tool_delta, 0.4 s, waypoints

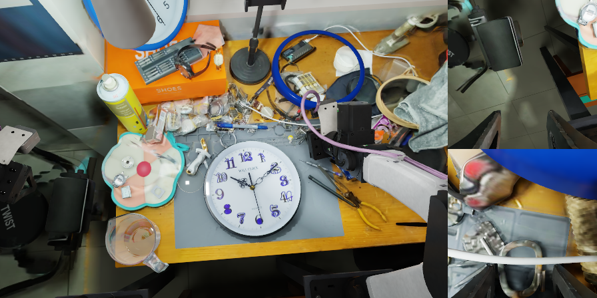R 244 746 250, -13 87 48, 97 0 25, 43. L -386 572 94, 0 100 -1, 96 0 -27, 35. Camera 760, 0 96 28, 100 0 0

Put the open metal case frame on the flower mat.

R500500501499499501485 L500500500500500502499
